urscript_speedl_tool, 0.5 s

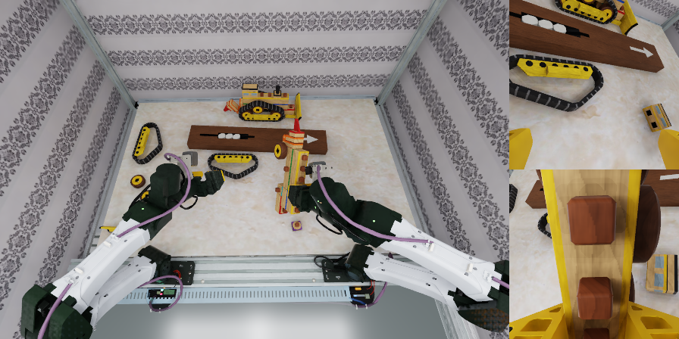R 118 646 302, -42 59 69, 91 34 25, 31. L -151 676 366, 51 47 72, 83 -50 -25, 84. Camera 848, -1 87 49, 100 1 0

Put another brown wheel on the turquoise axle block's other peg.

speedl(in_tool([0.000, 0.000, 0.001, 0.00, 0.00, -0.01]), a=5) # right
rq_move(255) # right
speedl(in_tool([-0.008, -0.093, -0.016, 0.36, -0.19, -0.01]), a=5) # left
rq_move(22) # left
